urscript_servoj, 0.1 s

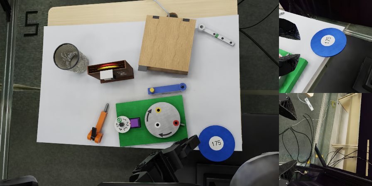R joints 8 -8 -19 -116 11 44 43, 486 -335 195, 79 22 -57, 27 -96 0, 92. L joints 27 75 -65 -126 -83 28 -14, 75 172 73, 35 -45 -82, -36 75 -56, 34. Camera 147 216 865, 10 17 -98, 3 -99 -17
servoj([0.1326, -0.1321, -0.3318, -2.0254, 0.1881, 0.7733, 0.7419]) # right
rq_move(0) # right
servoj([0.4691, 1.3066, -1.1404, -2.2060, -1.4553, 0.4884, -0.2370]) # left
rq_move(162) # left

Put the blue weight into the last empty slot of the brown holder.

servoj([0.5520, 1.2816, -1.1643, -2.1109, -1.3746, 0.5996, 0.0265]) # left
rq_move(160) # left
